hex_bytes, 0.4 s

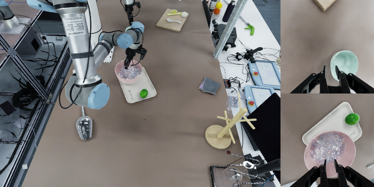R -95 888 858, -26 96 -9, -30 -17 -94, 32. L -86 930 1435, 8 96 -25, 26 -27 -93, 38. Camera 1005, 0 82 57, 100 0 0

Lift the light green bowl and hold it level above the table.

83D81A8127CF7C979CA2C80180289A7E97FA7FEFF5
